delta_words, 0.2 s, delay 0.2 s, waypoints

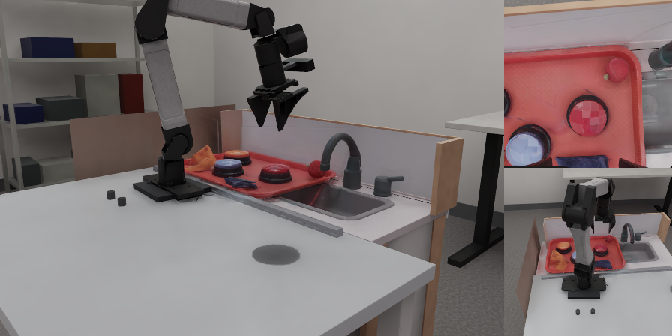R 44 169 1126, 24 95 18, 60 0 -80, 74. Camera 383, 0 24 97, 100 0 0

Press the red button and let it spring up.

done
